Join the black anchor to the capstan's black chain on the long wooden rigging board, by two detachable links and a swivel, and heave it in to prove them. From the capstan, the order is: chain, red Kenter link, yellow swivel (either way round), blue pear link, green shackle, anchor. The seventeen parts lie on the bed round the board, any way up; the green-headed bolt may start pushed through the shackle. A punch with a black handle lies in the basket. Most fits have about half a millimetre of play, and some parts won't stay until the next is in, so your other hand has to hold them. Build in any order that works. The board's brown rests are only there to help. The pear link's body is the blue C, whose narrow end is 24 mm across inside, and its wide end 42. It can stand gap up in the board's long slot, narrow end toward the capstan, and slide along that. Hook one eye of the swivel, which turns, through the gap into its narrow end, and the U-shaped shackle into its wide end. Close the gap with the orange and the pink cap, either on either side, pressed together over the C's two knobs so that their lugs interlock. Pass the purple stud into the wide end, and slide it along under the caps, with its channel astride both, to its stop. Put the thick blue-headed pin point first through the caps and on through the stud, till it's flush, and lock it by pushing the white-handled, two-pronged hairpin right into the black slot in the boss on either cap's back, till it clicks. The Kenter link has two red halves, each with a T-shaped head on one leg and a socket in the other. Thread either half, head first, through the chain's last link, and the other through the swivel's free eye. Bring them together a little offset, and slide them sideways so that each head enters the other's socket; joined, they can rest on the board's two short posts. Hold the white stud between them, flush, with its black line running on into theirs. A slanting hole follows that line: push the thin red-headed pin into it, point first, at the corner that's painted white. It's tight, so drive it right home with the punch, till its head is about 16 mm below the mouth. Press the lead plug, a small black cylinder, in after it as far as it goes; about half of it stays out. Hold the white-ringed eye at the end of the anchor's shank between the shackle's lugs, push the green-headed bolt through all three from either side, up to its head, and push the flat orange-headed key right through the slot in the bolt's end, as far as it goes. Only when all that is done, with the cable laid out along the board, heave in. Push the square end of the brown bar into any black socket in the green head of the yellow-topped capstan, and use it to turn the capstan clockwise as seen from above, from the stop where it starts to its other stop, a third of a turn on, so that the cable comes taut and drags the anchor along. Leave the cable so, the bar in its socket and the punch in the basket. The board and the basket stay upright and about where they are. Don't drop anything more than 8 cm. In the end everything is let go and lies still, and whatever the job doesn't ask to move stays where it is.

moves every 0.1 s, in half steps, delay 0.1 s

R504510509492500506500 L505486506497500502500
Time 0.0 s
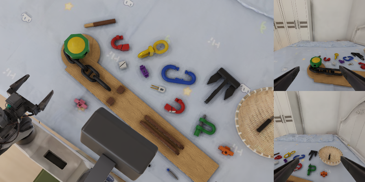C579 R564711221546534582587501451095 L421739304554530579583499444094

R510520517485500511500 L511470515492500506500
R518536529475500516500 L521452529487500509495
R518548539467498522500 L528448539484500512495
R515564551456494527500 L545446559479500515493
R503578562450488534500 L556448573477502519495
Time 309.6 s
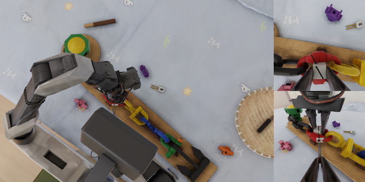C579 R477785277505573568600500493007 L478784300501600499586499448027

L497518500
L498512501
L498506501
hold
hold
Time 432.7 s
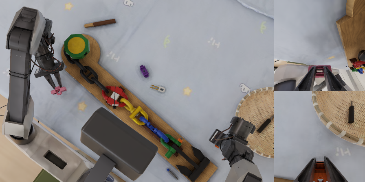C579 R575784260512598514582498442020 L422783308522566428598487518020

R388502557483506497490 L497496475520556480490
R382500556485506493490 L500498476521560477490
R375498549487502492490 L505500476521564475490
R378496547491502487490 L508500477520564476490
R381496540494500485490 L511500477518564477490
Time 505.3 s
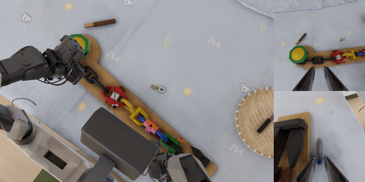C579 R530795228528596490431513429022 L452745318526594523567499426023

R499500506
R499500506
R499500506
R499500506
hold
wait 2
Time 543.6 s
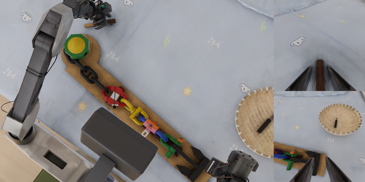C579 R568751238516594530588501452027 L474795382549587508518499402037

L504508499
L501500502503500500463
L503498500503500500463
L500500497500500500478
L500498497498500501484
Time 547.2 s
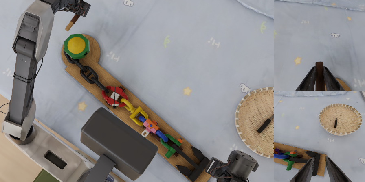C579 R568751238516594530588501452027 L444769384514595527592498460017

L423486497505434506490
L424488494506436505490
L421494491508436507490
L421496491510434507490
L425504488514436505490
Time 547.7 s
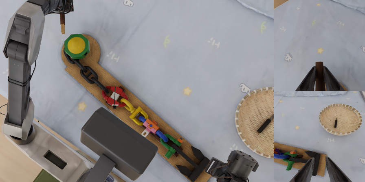C579 R568751238516594530588501452027 L425767384488593534598504521017

L426508487515438504490
L431516484514442505490
L437520484515448504490
L459534481512458503490
L473546477511466505490
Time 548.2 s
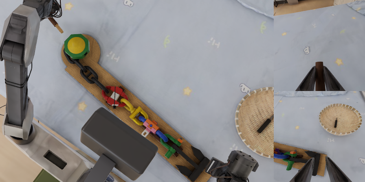C579 R568751238516594530588501452027 L408770381467587536574500567017

L503540473504484502490
L524532468
L520516480
L509506491
hold
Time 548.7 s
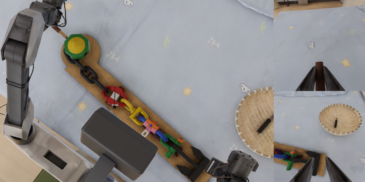C579 R568751238516594530588501452027 L410776376464586535570500571017

hold
hold
hold
hold
hold
hold
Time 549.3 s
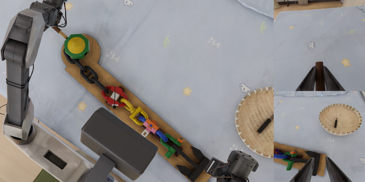C579 R568751238516594530588501452027 L410776376464586535570500572017

L503504500
L506508498
L506508498
L503506498
L502504499
L500504500
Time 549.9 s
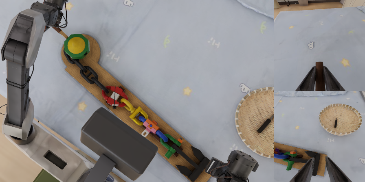C579 R568751238516594530588501452027 L411776376464586536569499572017

L500504500
L500504500
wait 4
L504500495
L507498492
L509498491
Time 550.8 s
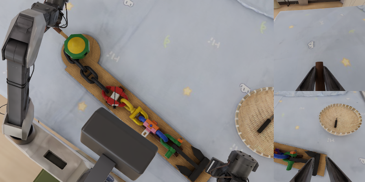C579 R568751238516594530588501452027 L411777376464586535569500572017

L509496491
L509496491498500501490
L510496490
L509500491
L500500500500500500490
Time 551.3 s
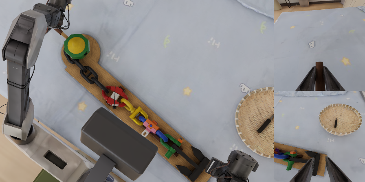C579 R568751238516594530588501452027 L412776374462586535569501572017

L500500500
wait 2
L502498499
L502496499
L505496496
L508496494
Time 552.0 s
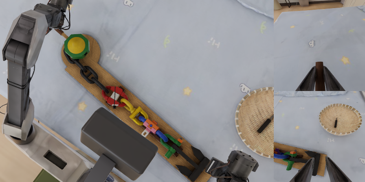C579 R568751238516594530588501452027 L413776374462586535569500573017

L509498491
L509498491
L504498495
hold
hold
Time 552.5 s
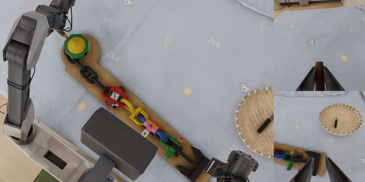C579 R568751238516594530588501452027 L414776373463586535569501572017

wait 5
L505498496
L509498491
L510500490
L511500492
L512500489
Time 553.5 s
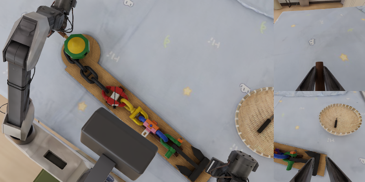C579 R568751238516594530588501452027 L416776372462586535569500573017

L510500490
L509500491
L512500489
L512500489
L510500490
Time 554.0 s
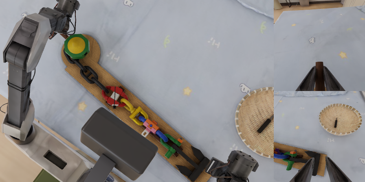C579 R568751238516594530588501452027 L418776370462586535569500573017

L507500492
L505500494
L505500494
L505500494
L500500500500500500490
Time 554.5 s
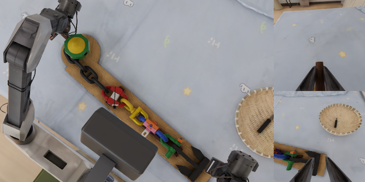C579 R568751238516594530588501452027 L418776369462585536568500573017

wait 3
L504502502500504500490
L509504506500508500490
L514504509497516500490
L517504513497520500490
L522502516500524500490
L527500520502528499490
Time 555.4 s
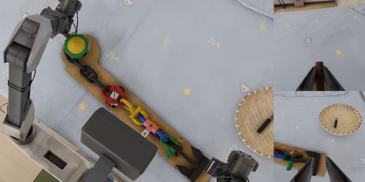C579 R568751238516594530588501452027 L421776372467585541578500563017

L530500518500530500490
L533502518500532500490
L536502518500536500490
L536504516500536500490
L535504511500534500490
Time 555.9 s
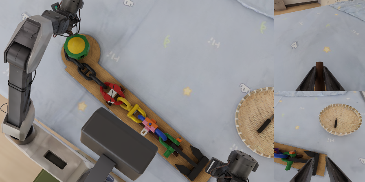C579 R568751238516594530588501452027 L429776377481585549593500538017

L536504508498532501490
L538504507498534501490
L539504506497536500490
L540502503497534500490
L540502501498534501490
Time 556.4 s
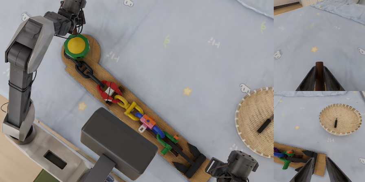C579 R568751238516594530588501452027 L440776380497585553600500506017

L539504496498534501490
L540504493498534501490
L541502492500536500490
L540502491500536500490
L538502487497534500490
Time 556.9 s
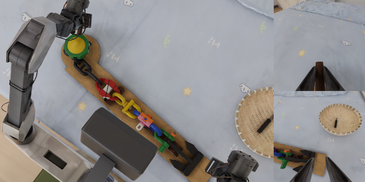C579 R568751238516594530588501452027 L449776379512585552598500478017

L537502486498534501490
L537502483498534501490
L536502481498534501490
L533502478498534501490
L533500478500534500490
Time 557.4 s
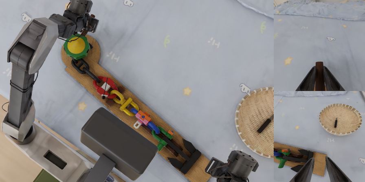C579 R568751238516594530588501452027 L459776375528585545585500447017

L531500475498534501490
L529500472498534501490
L528500470498534501490
L526500468498534501490
L524500468498534501490
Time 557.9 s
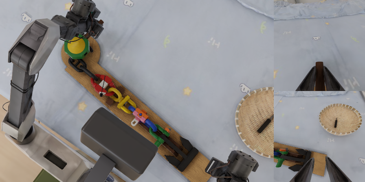C579 R568751238516594530588501452027 L466776369539585536567500426017

L520500466498534501490
L520500466498534501490
L518498467498532501490
L515498467498530501490
L512498469498528501490
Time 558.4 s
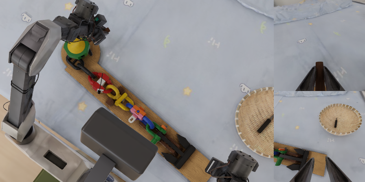C579 R568751238516594530588501452027 L471776361549585521540500408017

L508498474498522501490
L503500483498512501490
L501500484498512501490
L503498483500514500490
L500498490498508501490
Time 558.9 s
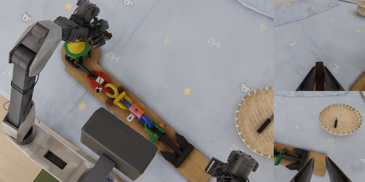C579 R568751238516594530588501452027 L473776357551585516529500404017

L500498490498508501490
L501498484498512501490
L499500486498510501490
L502498489497506500490
L498500494497502500490
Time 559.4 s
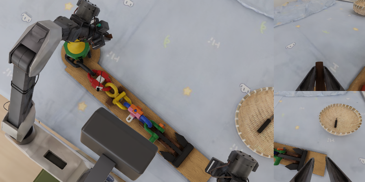C579 R568751238516594530588501452027 L473776357551585514525501403017

L495500496497498500490
L496500495
L498500494
L498500494
L498500494
L498500494
L498500494
L498500494
L498500494
L500500500500500500516
L503498508502500499516
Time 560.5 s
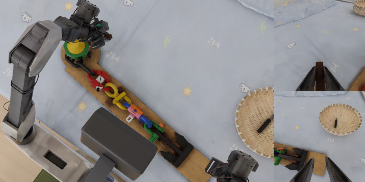C579 R568751238516594530588501452027 L473776356551585514526501403019

L503498508502500499512
L503500510
L494488505
L486476501501500502500
L478456504
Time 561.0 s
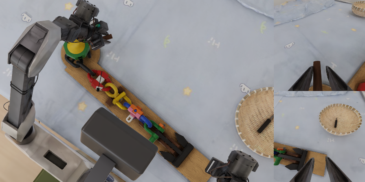C579 R568751238516594530588501452027 L471774354551585512525498403031

L475444506
L478446511508498497500
L483454510508500497500
L490476510506500498500
L498490511
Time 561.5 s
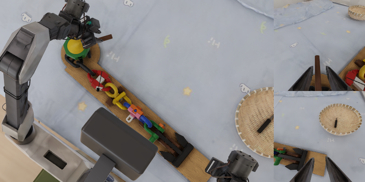C579 R568751238516594530588501452027 L466764353551585512525498403031

L501498512
L503498510
L504498512
L504498512
L501500509
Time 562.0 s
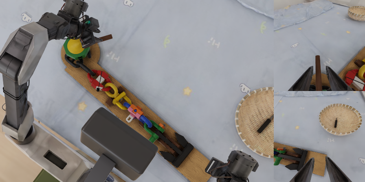C579 R568751238516594530588501452027 L466764354552585513525499403031

L502500506
L501502504
hold
hold
hold
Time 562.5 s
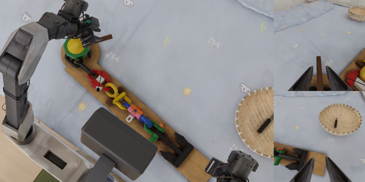C579 R568751238516594530588501452027 L466764354552584513525500403031

hold
hold
hold
hold
hold
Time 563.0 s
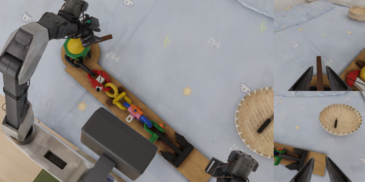C579 R568751238516594530588501452027 L466764354552584513525500403031

hold
hold
hold
hold
hold
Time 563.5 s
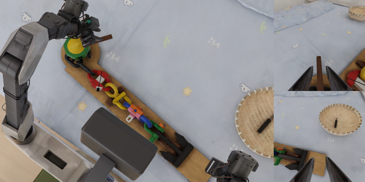C579 R568751238516594530588501452027 L466764354552584513525500403031

hold
hold
hold
hold
hold
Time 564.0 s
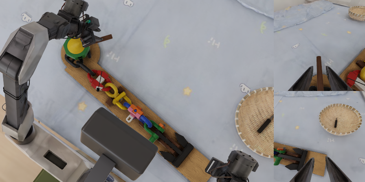C579 R568751238516594530588501452027 L466764354552584513525500403031

done
